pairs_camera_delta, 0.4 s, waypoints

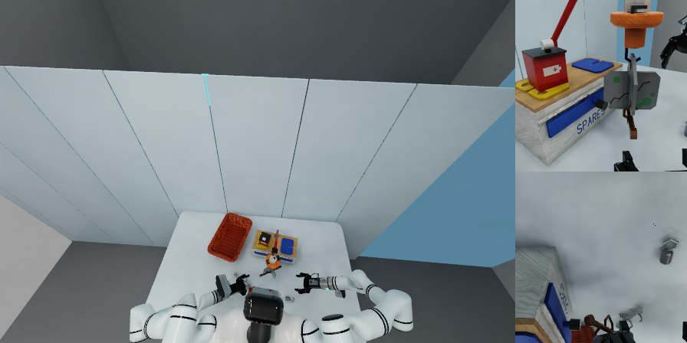R 218 597 1078, -73 32 61, -24 71 -67, 62. L -43 606 1098, 78 2 62, 46 65 -60, 62. Camera 1340, 2 -68 -73

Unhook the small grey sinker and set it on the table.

R: position x=+13 y=+64 z=-41 rotation rx=-0.4 ry=-3.4 rz=-8.5 | L: position x=+0 y=+0 z=+0 rotation rx=+0.0 ry=+0.1 rz=+0.0
